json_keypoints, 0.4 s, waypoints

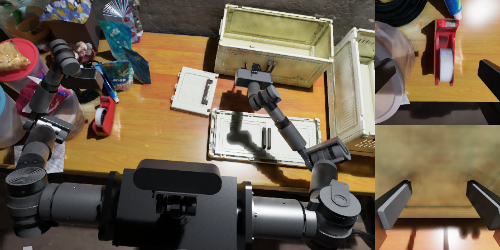R 688 -284 133, 87 -8 -48, -10 -100 -1, 55. L 457 408 208, -1 -1 -100, -1 -100 1, 80. Camera -45 -16 1236, 35 1 -93, 7 -100 2
{"right": {"points": [582.7, -274.2, 190.2, 691.4, -246.9, 133.2, 684.0, -321.7, 132.8]}, "left": {"points": [457.5, 409.7, 327.9, 456.4, 358.4, 208.5, 457.0, 458.4, 207.4]}}

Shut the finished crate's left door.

{"right": {"points": [535.2, -270.7, 235.9, 643.9, -243.8, 178.9, 636.4, -318.1, 178.5]}, "left": {"points": [457.4, 409.7, 328.0, 456.5, 358.4, 208.6, 457.0, 458.3, 207.5]}}
